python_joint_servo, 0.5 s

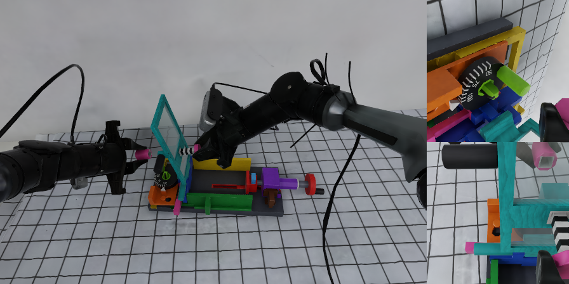R joints 31 122 -101 52 53 -83, 397 79 163, 7 75 -65, 100 -8 1, 25. L joints 4 92 -50 -75 27 -19, 405 214 142, 63 -42 -65, 73 6 68, 22. Camera 24 39 577, 69 2 -72, -1 -100 -4
right.servo_j([0.543, 2.133, -1.766, 0.901, 0.921, -1.443])
right.gripper.move(0.025)
left.servo_j([0.061, 1.605, -0.867, -1.309, 0.479, -0.338])
left.gripper.move(0.022)

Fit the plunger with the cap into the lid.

right.servo_j([0.567, 2.167, -1.816, 0.884, 0.914, -1.405])
right.gripper.move(0.000)
left.gripper.move(0.000)
